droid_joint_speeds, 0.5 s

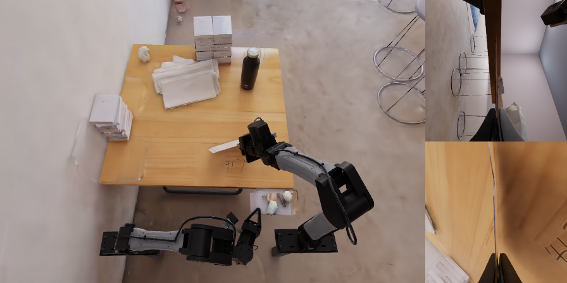R joints 30 93 50 -7 -6 100, 348 -93 84, 51 41 -76, -75 -22 -62, 3. L joints -96 154 64 88 -71 -92, 108 -150 -6, 90 -43 -1, 1 -1 100, 3. Camera -110 16 986, 47 0 -88, -1 -100 -1

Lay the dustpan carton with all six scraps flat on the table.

[0.04, 0.40, 0.08, 0.65, -0.05, -0.17, 1.00, 0.00, 0.00, 0.00, 0.00, 0.00, 0.00, 1.00]
